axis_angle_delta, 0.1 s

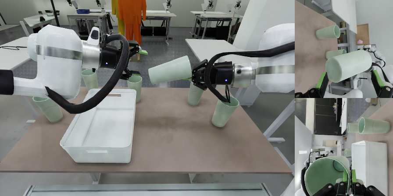R 427 -158 289, 35 90 -24, -2 -25 -97, 6. L 430 19 340, 33 -90 -29, 0 -31 95, 83. Camera -79 11 576, 78 -2 -63, -1 -100 2

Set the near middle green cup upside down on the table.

right position: 0.1 -1.3 1.6; rotation: 1.00 -0.06 0.00 10.0; gripper: 0.0
left position: 0.2 -1.7 1.2; rotation: -1.00 -0.05 0.04 9.6
